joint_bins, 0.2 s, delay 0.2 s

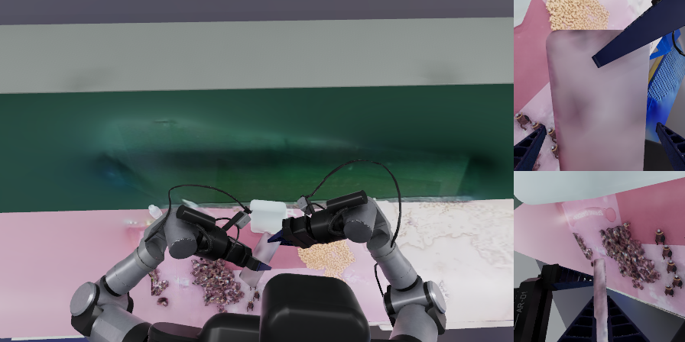R joints -42 -34 20 -111 -86 84 -28, 318 28 233, -3 76 -65, -15 -65 -75, 10. L joints -24 55 -13 -129 92 77 66, 262 62 218, 0 -73 -69, -47 -61 64, 102. Camera 44 59 1234, 45 3 -89, 8 -100 1

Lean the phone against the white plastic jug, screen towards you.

128 128 128 128 128 128 128 0 128 130 132 128 132 130 128 255
